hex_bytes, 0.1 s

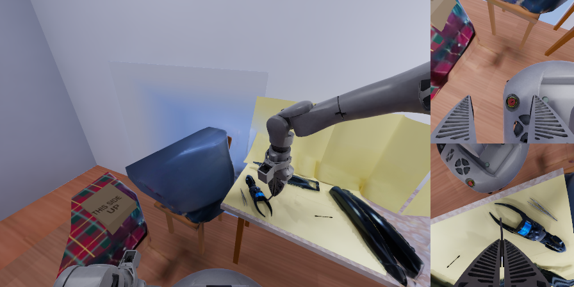R 255 533 524, 15 98 12, -64 0 77, 4. L -260 793 285, 0 95 32, 100 0 1, 119. Base. Camera 627, 1 50 87, 100 -1 0

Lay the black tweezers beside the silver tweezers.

8128407F07F37EF7B5FFF800800800800800800032800800800
